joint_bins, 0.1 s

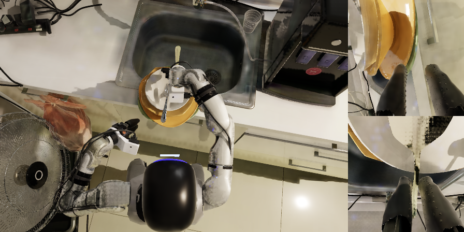R joints -105 -24 85 54 -27 -49 59, 418 -32 128, 52 2 -85, 4 100 4, 6. L joints 10 48 1 -36 26 -14 -50, 252 114 55, 58 -60 -55, -49 28 -83, 22. Camera -27 -15 950, 33 -1 -94, 0 -100 1

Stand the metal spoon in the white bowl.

132 128 130 122 123 134 125 0 128 128 128 128 128 128 128 74
